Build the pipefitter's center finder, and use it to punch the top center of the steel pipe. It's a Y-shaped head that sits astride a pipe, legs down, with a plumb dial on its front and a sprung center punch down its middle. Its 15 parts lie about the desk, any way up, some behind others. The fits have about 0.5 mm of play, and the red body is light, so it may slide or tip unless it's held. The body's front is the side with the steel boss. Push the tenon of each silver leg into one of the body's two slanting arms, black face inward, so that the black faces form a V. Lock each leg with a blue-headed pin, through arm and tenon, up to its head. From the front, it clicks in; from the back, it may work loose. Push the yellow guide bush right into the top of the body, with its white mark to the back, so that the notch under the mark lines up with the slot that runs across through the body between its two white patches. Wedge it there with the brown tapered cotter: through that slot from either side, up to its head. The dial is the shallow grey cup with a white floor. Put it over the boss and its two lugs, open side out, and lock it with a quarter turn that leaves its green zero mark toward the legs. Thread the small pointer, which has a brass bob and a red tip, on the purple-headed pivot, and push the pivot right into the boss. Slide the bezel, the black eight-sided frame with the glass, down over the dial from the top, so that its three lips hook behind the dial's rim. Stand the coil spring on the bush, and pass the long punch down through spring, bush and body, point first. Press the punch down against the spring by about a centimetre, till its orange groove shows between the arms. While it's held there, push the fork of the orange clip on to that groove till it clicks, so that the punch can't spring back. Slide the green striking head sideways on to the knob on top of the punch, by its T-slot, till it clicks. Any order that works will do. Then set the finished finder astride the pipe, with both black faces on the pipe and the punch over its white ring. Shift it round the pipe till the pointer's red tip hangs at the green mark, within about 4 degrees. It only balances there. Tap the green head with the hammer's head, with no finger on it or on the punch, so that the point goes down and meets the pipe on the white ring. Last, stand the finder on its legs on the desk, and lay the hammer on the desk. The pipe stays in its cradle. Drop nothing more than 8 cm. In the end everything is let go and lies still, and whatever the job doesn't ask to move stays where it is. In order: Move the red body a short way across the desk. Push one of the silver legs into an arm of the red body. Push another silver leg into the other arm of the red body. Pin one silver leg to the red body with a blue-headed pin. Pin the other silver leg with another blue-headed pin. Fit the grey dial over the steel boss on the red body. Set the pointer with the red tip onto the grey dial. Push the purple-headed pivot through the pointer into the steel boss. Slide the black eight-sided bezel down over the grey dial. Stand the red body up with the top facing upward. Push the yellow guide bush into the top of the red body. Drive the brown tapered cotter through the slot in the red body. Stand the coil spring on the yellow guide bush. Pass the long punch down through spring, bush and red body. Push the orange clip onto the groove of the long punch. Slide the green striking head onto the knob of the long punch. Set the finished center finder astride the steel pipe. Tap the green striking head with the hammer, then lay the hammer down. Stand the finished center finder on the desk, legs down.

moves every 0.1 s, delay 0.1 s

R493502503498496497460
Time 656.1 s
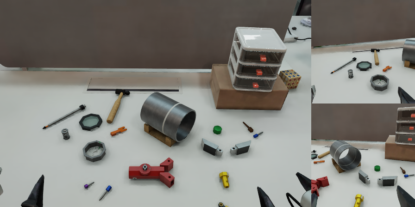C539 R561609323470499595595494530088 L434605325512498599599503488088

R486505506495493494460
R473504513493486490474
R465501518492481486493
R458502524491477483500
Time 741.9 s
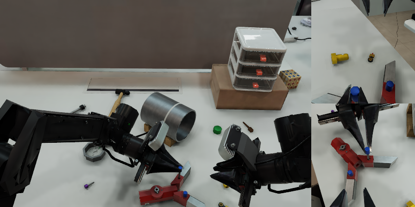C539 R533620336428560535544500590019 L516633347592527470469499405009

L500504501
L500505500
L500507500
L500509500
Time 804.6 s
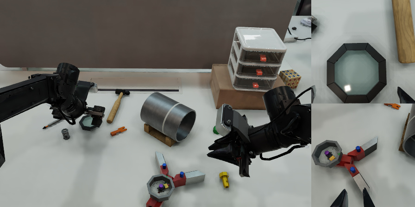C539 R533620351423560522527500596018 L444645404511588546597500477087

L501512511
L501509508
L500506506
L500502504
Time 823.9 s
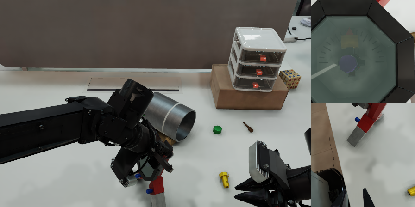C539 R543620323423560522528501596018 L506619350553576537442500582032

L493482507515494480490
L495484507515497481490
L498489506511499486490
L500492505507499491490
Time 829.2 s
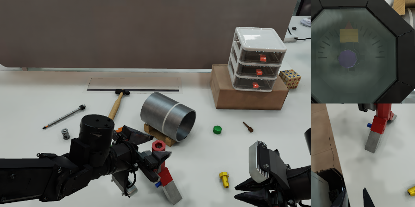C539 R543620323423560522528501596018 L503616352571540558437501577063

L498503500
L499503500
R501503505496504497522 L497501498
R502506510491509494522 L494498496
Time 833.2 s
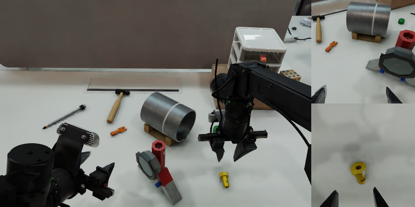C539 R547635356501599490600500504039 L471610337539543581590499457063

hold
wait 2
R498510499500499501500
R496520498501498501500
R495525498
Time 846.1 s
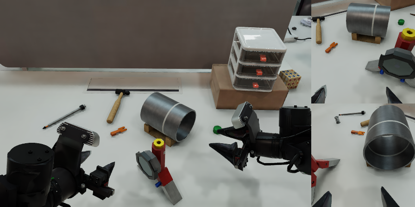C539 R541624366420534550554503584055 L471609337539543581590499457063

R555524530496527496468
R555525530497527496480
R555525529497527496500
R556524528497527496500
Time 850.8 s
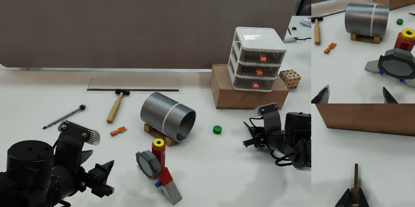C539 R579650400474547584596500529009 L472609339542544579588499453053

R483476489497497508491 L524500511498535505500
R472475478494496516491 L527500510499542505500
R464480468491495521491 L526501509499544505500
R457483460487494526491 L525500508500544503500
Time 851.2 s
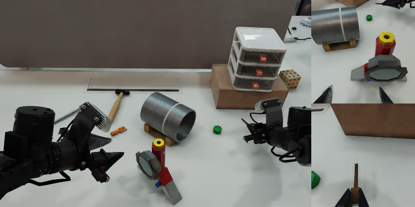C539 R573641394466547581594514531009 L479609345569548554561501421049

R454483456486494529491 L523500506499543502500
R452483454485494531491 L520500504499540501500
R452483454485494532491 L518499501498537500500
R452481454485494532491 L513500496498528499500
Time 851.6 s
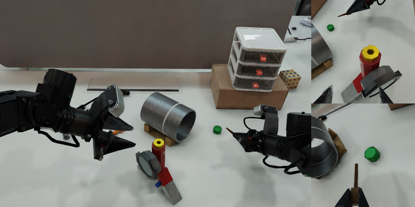C539 R557635377444545570580551531009 L488608352585551514515502401049

R453479455486495532491 L509500492497520499500
R453479456486495531491 L505499491498511499500
R453479456486494531491 L502498491498506498500
R455478457486495531491 L501497493498503498500
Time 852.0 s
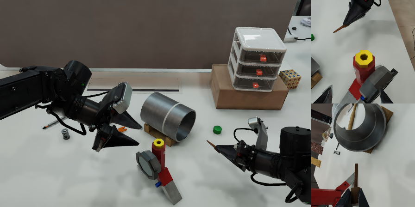C539 R539629359425531558551583522010 L490609353585552495494501400049

R456477459487495530491 L501497495497502498500
R461477464488496528491 L501498495497501498500
R465478468489496526491 L501498495497501498500
R472483480491498520491 L501499496
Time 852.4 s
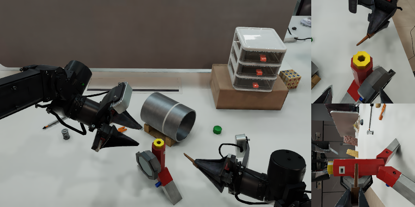C539 R522622343413511549517598507010 L490608352586551494492500400049

R477486490494499515491 L500499497
R486492500497501508491
R492496505499501503491
R499498506
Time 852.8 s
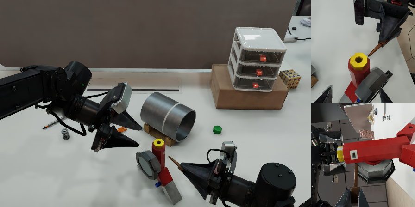C539 R514618339411501546501600500009 L491608352586550492492499400049

R502501504
R502502502
R501501502
hold
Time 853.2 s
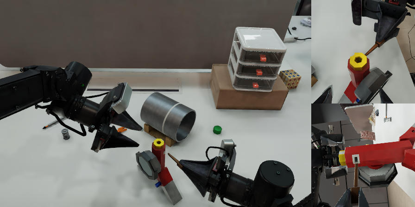C539 R514617340412500547501600500009 L491608351586550492492499400049

hold
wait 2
L510504499
L519509497
L523511498
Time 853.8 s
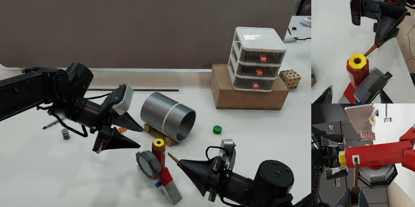C539 R514617341412501547501600500009 L493609351586550491491498400049

L520511501502499501500
L516510503
L513510503
L510509503
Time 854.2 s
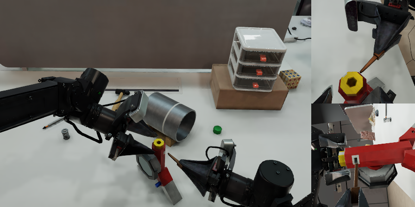C539 R514617341412501547501600500009 L500612349587549491490500400049

L508509503
L503507505
L499505506
L498504505
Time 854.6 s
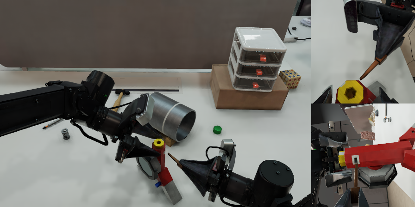C539 R514617341412501547501600500010 L503613349587549491490500400049

L499503504
L500502504501499501460
L500502504501499501460
L500503504500499501466
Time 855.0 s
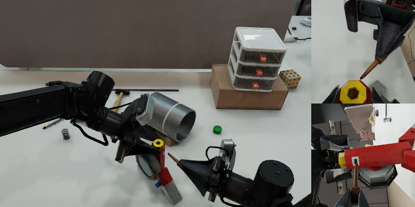C539 R514617341412501547501600500010 L502614349587549491490500400033

L500503503500499501469
L500502503501499501469
L500502503501499501469
L499502502
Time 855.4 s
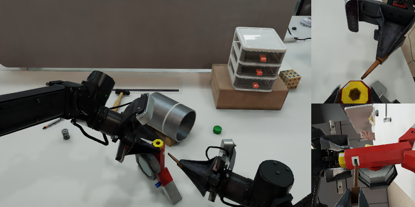C539 R514617341412501547501600500010 L503614350587549491491499400032

L499502502
L499502502
L499502502
L499502502
L499502501
L499502501
hold
R498499498
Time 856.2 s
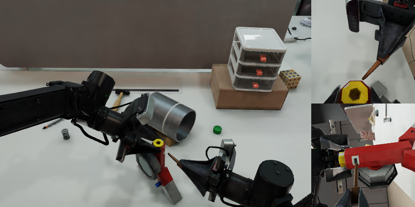C539 R514617341412501547501600500010 L503614350587549492491499400032

R495498496
R496498497
R498498498
hold
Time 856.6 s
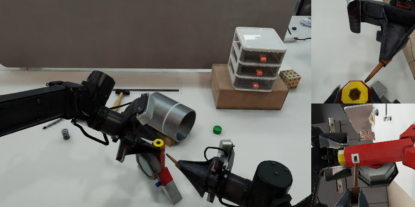C539 R513617340412501547501600500010 L503614350587549492491499400032

hold
hold
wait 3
R499498501
R498497504
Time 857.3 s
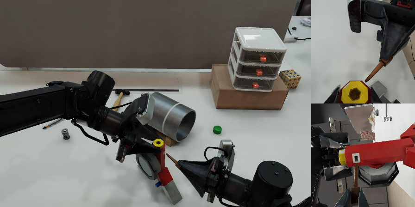C539 R513617340412501547501600500010 L503614350587549492491499400032

R497497505
R496499504
R496501502
R497501502
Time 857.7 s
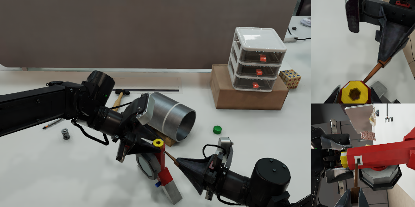C539 R512616341412501547501600500010 L503614350587549492491500400032

R498502502
R498502502
R498503502
R499503503
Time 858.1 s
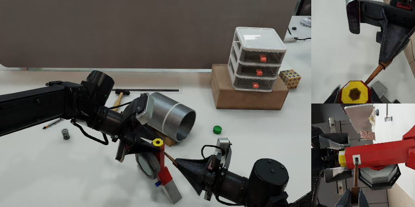C539 R512617341411501546501600500010 L503614350587549492491500400032

R499503503
R499503503
R499501503
R499499503
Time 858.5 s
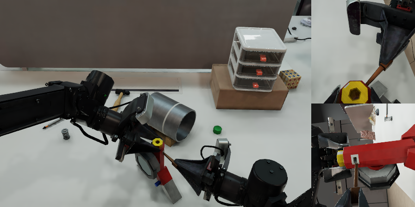C539 R511617341411500546501600501010 L502614350587549492492500400032

R500499504
R501498505
R502498505
R502499506
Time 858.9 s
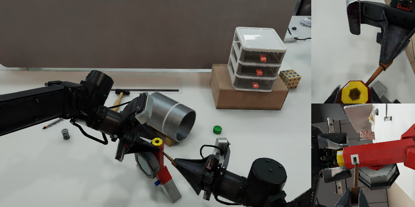C539 R511617341411501546501600500010 L502614351587549493492500400032

R501499507
R500499508
R498499508 L501501498
R497499508 L501501498
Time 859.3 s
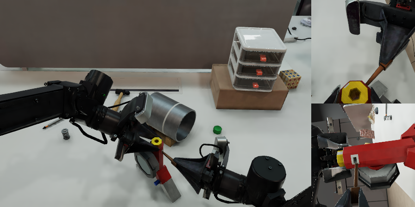C539 R511617342411501545501600500010 L502614351587549494492500400032

R499499508 L502501497
R499499507 L503501495
R500499506 L503501495
R500499506 L503501495
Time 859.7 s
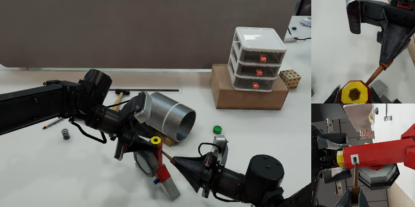C539 R510617343411501545501600500010 L501614352586550495493501400032

R500500500500500500491 L503501494
L503501494
L503501495
L503501495
R502500500 L503501494
R503500498 L503501495
R504499499 L503501495
R504497501 L503501495
R503498502 L503501494
R502499501 L503501494
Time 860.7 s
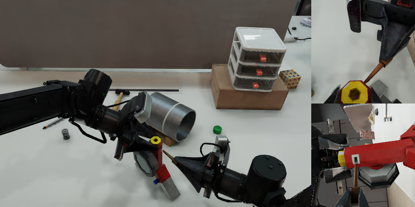C539 R511617343411501545501600500010 L501614352586550495493501400032

R499499501 L503501495
R497500501 L503501495
R498500502 L503501495
R498501501 L503501495
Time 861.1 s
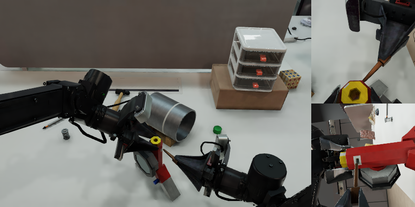C539 R511617343411501545501600500010 L501614352586550495493501400032

L503501495
L503501494
L503501495
L503501495
L503501494
L503501495
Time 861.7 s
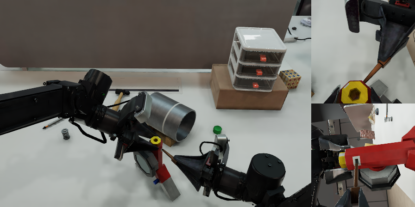C539 R511617343411501545501600500010 L501614352586550495493501400032

L503501495
L503501495
R500500501 L503501495
R499499502 L503501495
R499500502 L503501495
R499500502 L503501495
R498500502 L503501495
R498500502 L503501495
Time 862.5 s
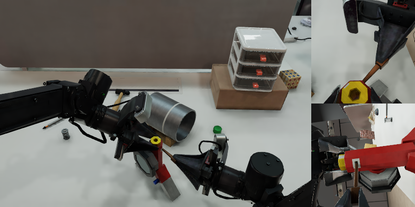C539 R511617344411501545501600500010 L501614352586550495493501400032

R498500503 L503501495
R498500504 L503501495
R497500505 L503501495
R496500506 L503501495
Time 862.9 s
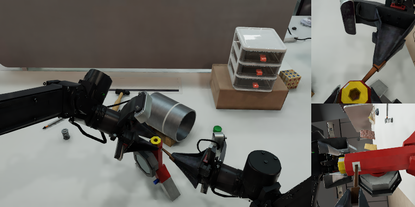C539 R510617345411501545501600500010 L501614352586550495493501400032

R496500505 L503501495
R497500504 L503501495
R498500503 L503501495
L503501495
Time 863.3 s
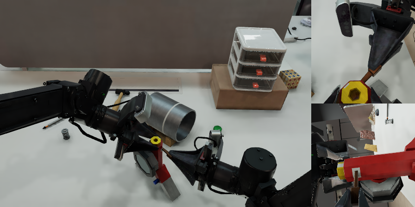C539 R508617347411501545501600500010 L501614352586550495493501400032

L503501494
L503501495
L503501495
L503501495
L503501495
L503501495
R498500502 L503501495
R496500504 L503501494
R496500505 L503501495
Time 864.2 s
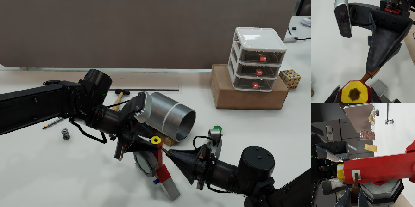C539 R508617348411501545501600500010 L501614352586550495493501400032

R496499506 L503501495
R495499506 L503501495
R495499506 L503501495
R495499506 L503501494
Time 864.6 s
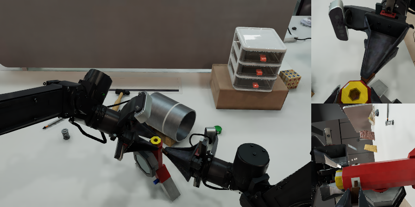C539 R506617350410501545501600500010 L501614352586550495493501400032

R495499506 L503501495
R494499508 L504501494
R494499508 L505501493498502500490
R496499506 L506501491497503500490
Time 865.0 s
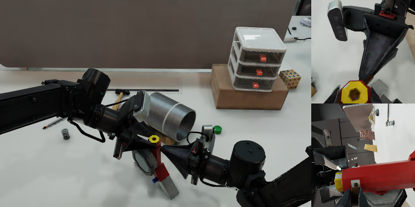C539 R505617351410501544501600500010 L500614353586551497495502400032

R497499504 L508501489497504499490
R498499504 L508500488497504498490
R498499503 L508500488497504498490
R498499503 L508500488496504498490
R498499503 L509500488496504498490
R498499503 L509500488496504498490
R498499503 L508501488496504498490
R500499502 L505499494498502499490
R502499502500500500491 L501499499500500500490
R501499502 L502499498
L502499498
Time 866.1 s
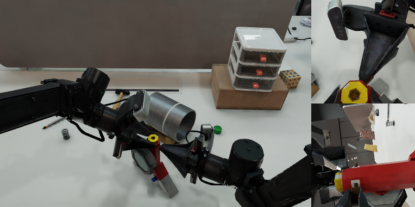C539 R504617352410501543501600500010 L500614354586552498495503400032

R501499501500501500524 L502499498
R501499501500501500524 L502499498
R501499501501501500517 L502499498
L502499498
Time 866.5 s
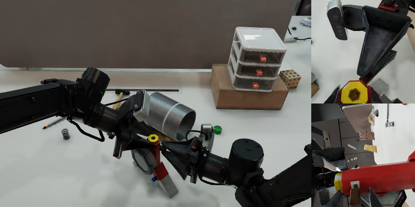C539 R504617352410502544501600499030 L500614354586552498495503400032

L502499498
L502499498
L502499498
L501499498499501499524
L502499498499501499524
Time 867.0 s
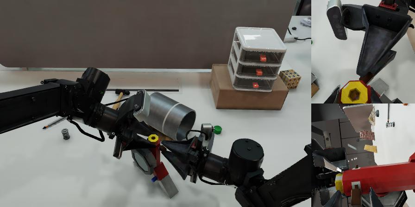C539 R504617352410501544501600500031 L500614354585553498496504400033

L503497497498501498519
L504493494497502495500
L503493495497502495500
L502494497498502497500
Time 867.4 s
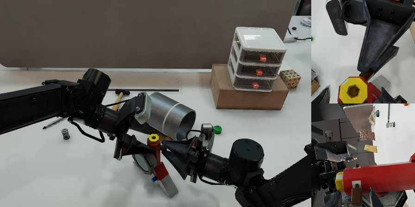C539 R504617352410501544501600500031 L500615354584554498496504400054

L501495498
R502500499 L499494499
R505500498 L497492500
R511499494 L494486500
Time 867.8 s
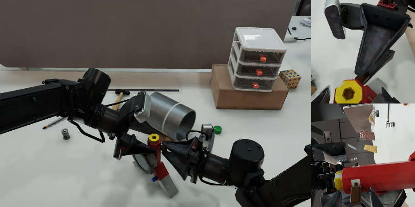C539 R505617352410501544501600500031 L500614353585552496495502400054

R516499491 L491480500
R520500491507499496500 L480480504500497501500
R522500492513499491500 L472482507500494502500
R521500495521500485500 L462495514498488505500
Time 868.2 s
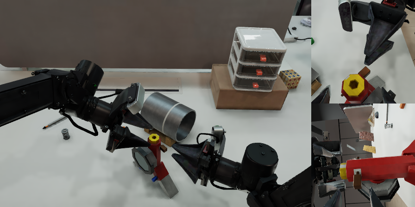C539 R512617350411502545504600505031 L495609354585553498497501400054

R518503497526501482500 L457506519497485508500
R517506500530501479500 L450518524495481511500
R517505501532501477500 L447523525494478512500
R517504501533501476500 L446525526494477512500
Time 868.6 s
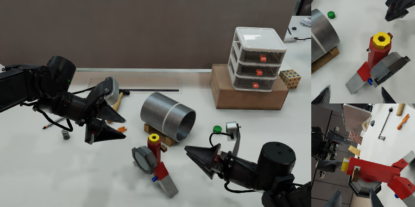C539 R519617349413505548526589538031 L478611361579561512518496402054

R516504501533501476500 L446525528495477512500
R516505501533501476500 L445525528495477512479
R516505501534501475500 L444528528495477512479
R516504501533501475500 L444528527494477512488
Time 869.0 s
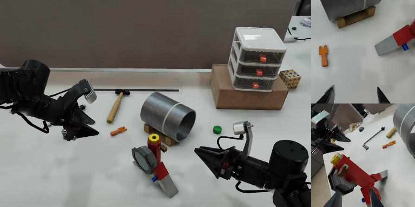C539 R526617351416508553549553569031 L458620371563572528546494411040

R516504501533501476500 L444527528494477512500
R513504501526501481500 L444525528495477512500
R509503501520500485500 L444524528495477512500
R503502499511499492500 L453519522496481510500
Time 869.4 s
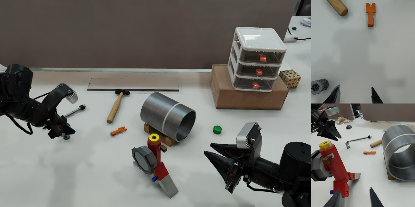C539 R532618352419508559559509580031 L437631381543582537570495429033

R498502497504498497500 L463515516497485508500
R497502497 L481506509499492504500
R498503499 L494502504500497503500
R498503499 L499499502
